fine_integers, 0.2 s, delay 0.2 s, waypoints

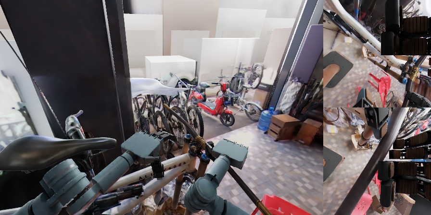R 426 -399 1204, 9 -1 -100, -15 99 -2, 26, tips -73 -74 107, -77 -117 114, -48 -112 104, -14 -81 60, 5 -92 53. L 424 -108 1280, -2 -14 -99, 89 -45 5, 143, tips -81 48 120, -116 207 90, -91 219 86, -12 82 60, 8 92 52. Base. Head -15 25. Camera 43 -13 1697, 87 -23 -44, -26 -96 -1
42633,-39863,120441,-2285,30430,-220,2643,-7271,-7443,10698,-7653,-11687,11368,-4772,-11249,10441,-1412,-8105,6031,541,-9190,5300,42396,-10821,127952,25796,15814,-1402,14264,-8094,4793,12047,-11596,20681,9037,-9053,21904,8592,-1202,8172,5967,823,9153,5228,0,0,0,-2626,4387

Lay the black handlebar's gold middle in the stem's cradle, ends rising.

42660,-40362,120129,-2438,30459,3809,0,-7251,-7470,10668,-7654,-11690,11371,-4755,-11202,10412,-1411,-8066,5937,541,-9184,5284,42406,-10823,127982,25760,15825,-1531,14467,-8077,4810,12042,-11532,20569,9147,-8986,21781,8719,-1203,8182,5988,824,9193,5338,7,-4,-3,-2620,4404
